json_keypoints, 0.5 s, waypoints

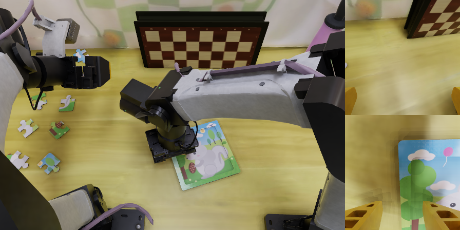R 166 76 26, 1 3 -100, 33 -95 -2, 40. L 309 270 165, 66 -35 -67, -25 -94 25, 94. Camera -55 53 582, 51 4 -86, 4 -100 -2
{"right": {"points": [164.8, 72.8, 145.7, 155.8, 104.4, 26.5, 175.4, 47.7, 25.1]}, "left": {"points": [230.2, 312.4, 245.5, 294.7, 217.0, 179.3, 323.1, 323.7, 151.2]}}

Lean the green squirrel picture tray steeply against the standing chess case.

{"right": {"points": [164.3, 75.2, 133.5, 152.4, 102.3, 13.5, 172.3, 46.0, 13.6]}, "left": {"points": [230.2, 312.5, 245.4, 294.7, 217.1, 179.2, 323.0, 323.9, 151.1]}}
